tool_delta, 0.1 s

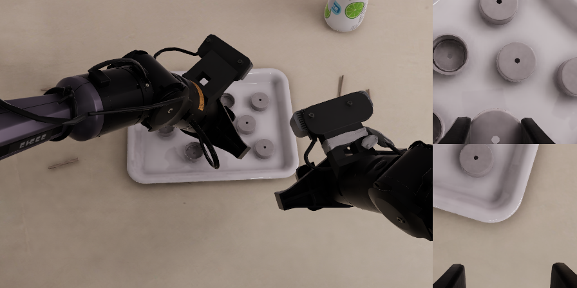R 150 591 233, -15 90 40, 94 1 35, 43. L 16 623 331, 34 89 32, 69 -1 -72, 28. Camera 696, 2 91 42, 100 -3 0

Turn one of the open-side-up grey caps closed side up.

R501500500500502498501 L493504507499498501493
